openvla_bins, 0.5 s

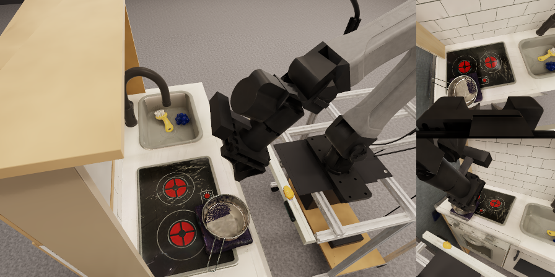R 67 73 548, -56 60 57, -4 -71 70, 27. Camera 612, 0 -66 -75

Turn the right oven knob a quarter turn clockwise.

146 118 183 104 91 140 128
